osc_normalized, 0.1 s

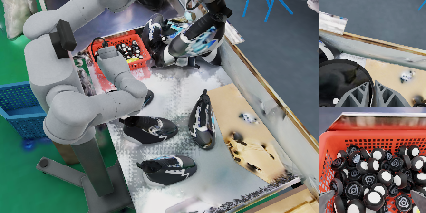R 238 410 104, 13 75 -64, 99 -11 7, 82. L 666 69 431, 50 -3 -87, 18 -97 13, 6. Camera 67 -703 1146, 23 54 -81, 92 -38 0

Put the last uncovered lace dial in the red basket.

[0.000, -0.006, 0.035, 0.000, 0.000, 0.000, -0.99, 0.000, 0.000, 0.000, 0.000, 0.000, 0.000, 1.00]
